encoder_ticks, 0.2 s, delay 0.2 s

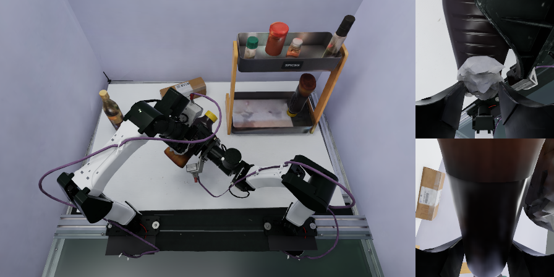R joints 56 95 37 61 10 -111, 306 44 228, 67 74 5, -29 20 93, 55. L joints -40 84 95 -75 2 2, 232 113 252, 35 -31 -88, -65 -76 1, 49. Camera -161 19 949, 51 0 -86, 0 -100 0
2681,3126,2467,2747,2159,788,55,1588,3007,3135,1199,2070,2067,49

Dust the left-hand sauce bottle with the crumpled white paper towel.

2685,3151,2452,2735,2147,823,15,1582,3018,3080,1258,2068,2062,6
